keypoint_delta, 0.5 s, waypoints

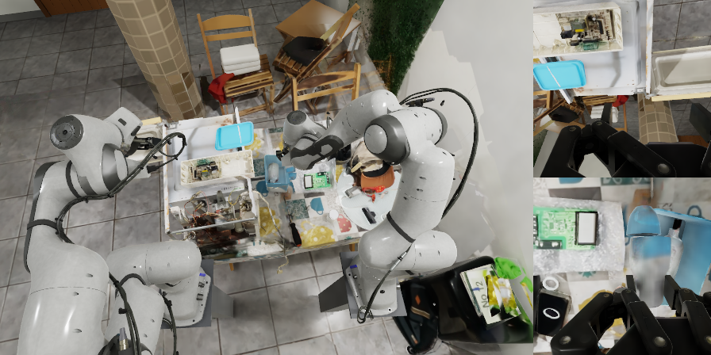R 90 1132 690, -1 100 8, -99 -1 -10, 39. L -400 737 507, 0 87 49, -100 3 -6, 88. Camera 1330, -2 88 47, 100 2 0

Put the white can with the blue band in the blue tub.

R463512522468500494545501502
